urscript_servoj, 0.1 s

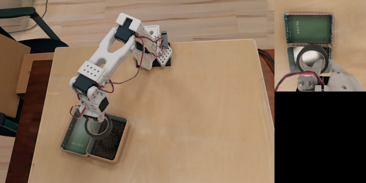R joints 31 18 -19 90 18, 121 204 75, 1 0 -100, -26 -96 0, 9. Camera -34 407 637, 11 -43 -89, -99 -1 -12
servoj([0.5398, 0.3095, -0.3332, 1.5756, 0.3176])
rq_move(236)

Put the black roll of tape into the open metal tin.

servoj([0.5013, 0.3512, -0.3589, 1.5520, 0.2811])
rq_move(255)
